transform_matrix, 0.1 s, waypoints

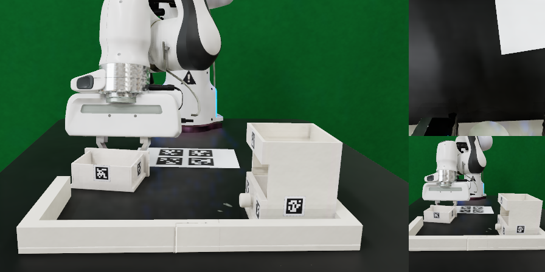R 366 -135 27, 23 -1 -97, 21 98 4, 41. Camera 1107 -76 242, -97 11 -23, 10 99 3
matrix: -0.949 0.214 0.230 0.366 0.217 0.976 -0.013 -0.135 -0.227 0.038 -0.973 0.027; gripper: 0.041

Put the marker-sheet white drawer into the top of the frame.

matrix: -0.952 0.191 0.237 0.365 0.187 0.981 -0.043 -0.139 -0.241 0.003 -0.970 0.024; gripper: 0.035
